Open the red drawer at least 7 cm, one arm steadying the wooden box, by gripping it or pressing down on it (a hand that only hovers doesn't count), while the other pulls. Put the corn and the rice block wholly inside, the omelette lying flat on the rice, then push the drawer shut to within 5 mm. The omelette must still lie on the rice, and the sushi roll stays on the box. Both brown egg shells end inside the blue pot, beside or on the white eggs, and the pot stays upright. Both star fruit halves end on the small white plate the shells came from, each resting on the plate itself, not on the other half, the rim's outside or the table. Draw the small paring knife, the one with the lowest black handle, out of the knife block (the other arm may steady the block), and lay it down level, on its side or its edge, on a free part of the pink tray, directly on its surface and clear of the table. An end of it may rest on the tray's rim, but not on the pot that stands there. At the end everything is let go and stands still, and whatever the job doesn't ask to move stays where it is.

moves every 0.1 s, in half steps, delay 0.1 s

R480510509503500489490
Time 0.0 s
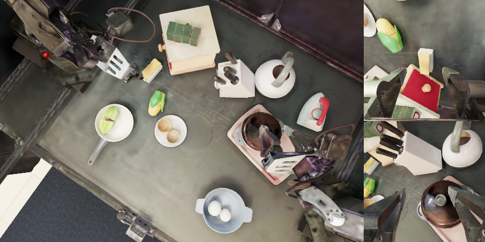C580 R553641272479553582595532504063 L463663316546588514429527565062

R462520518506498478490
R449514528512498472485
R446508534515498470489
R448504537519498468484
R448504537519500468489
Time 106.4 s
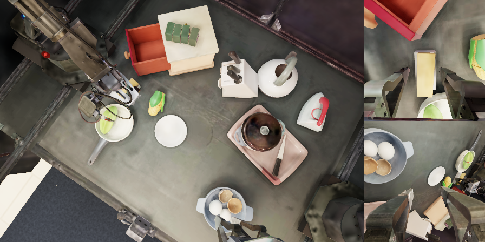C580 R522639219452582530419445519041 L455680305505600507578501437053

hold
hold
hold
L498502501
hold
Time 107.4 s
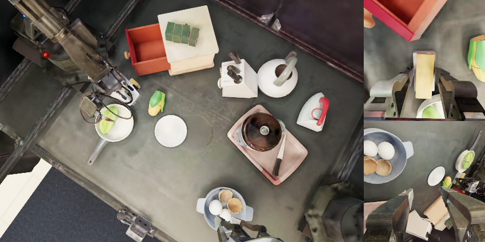C580 R522639219452582530419445519041 L455681305505600507578500438035

L501498497500500500490
L504488495499500498490
L511478491497500495490
L512468488494500494490
L513464490494500494490
L509462492
L509462492
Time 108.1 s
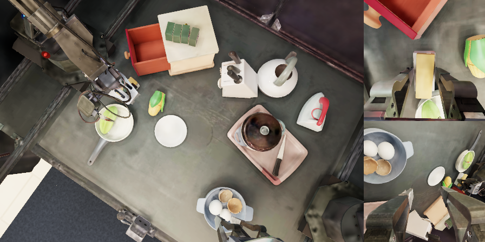C580 R522639219452582530419445519041 L455677305506600506578499438035

L509464492
L509464492
L508462493
L508462493
L509462492
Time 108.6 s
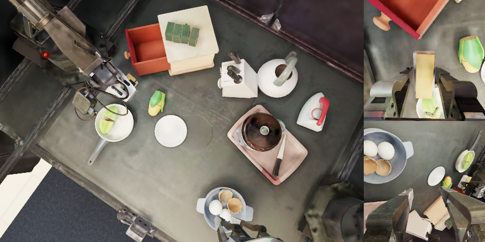C580 R522639219452582530419445519041 L455670305506600506579499438035

L508462493
L508462493
L508462493
L509462492
L508462493
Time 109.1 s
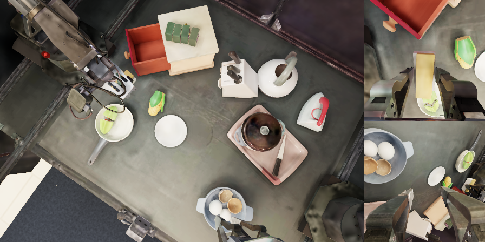C580 R522639219452582530419445519041 L455664305506600506579499438035

L508462493
L508462493
L509462492
L509462492499502498490
L508462493
